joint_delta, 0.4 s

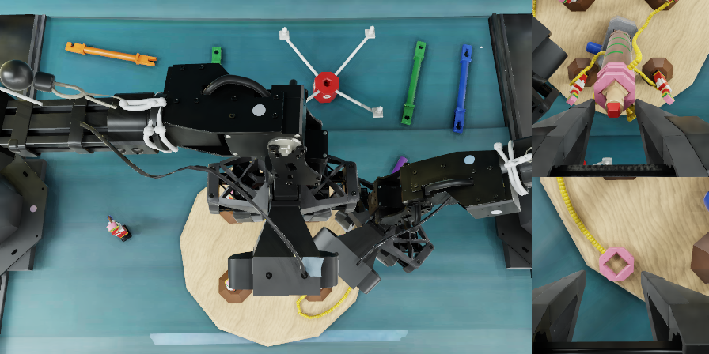R joints 4 2 37 12 44 -50, -51 -141 54, -14 12 -98, 70 71 -1, 41. L joints -2 24 -33 -9 98 85, -47 -10 235, -15 1 -99, -1 100 1, 29. Camera -160 12 775, 28 -1 -96, 0 -100 1

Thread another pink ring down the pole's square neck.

R500500500500500500501 L501493531500478505490
